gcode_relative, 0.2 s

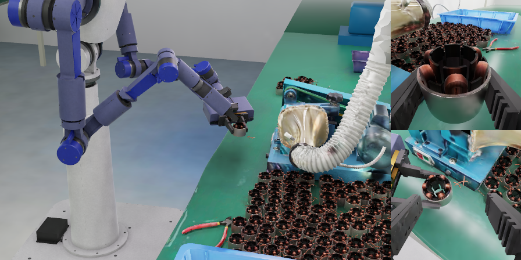R 497 -166 204, 60 37 -71, 53 -85 0, 50. L 520 -114 134, 42 -88 -21, -90 -43 0, 39. Base. Camera 669 -1733 842, -16 90 -40, 98 17 0

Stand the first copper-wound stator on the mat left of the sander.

T1 G91 G1 X0.0 Y0.0 Z0.0 A0.0 B0.0 C0.0 S50.1
T2 G91 G1 X35.4 Y63.6 Z-11.1 A-1.0 B0.6 C6.4 S0.0
